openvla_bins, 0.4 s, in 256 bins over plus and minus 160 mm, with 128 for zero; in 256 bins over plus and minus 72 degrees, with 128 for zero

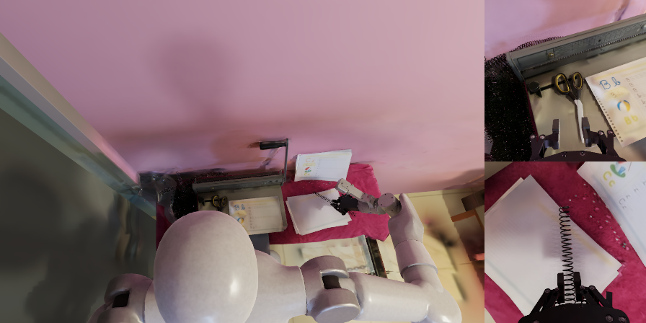R 387 175 1204, -49 8 87, 49 -80 35, 12. L -124 237 1091, 17 -46 87, 98 18 -9, 29. Camera 1237, -2 -40 -92

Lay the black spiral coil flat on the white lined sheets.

90 150 128 125 117 83 0 128 128 128 128 128 128 108
